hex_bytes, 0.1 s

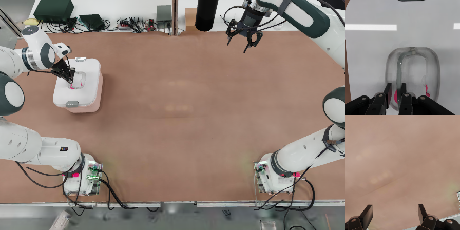R 284 690 640, -21 95 -24, 88 8 -46, 73. L -590 963 663, 0 100 1, 100 0 3, 17. Camera 1144, 0 91 41, 100 0 0

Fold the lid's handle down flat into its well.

80080080080080080026A80180A7AA800800800CB7
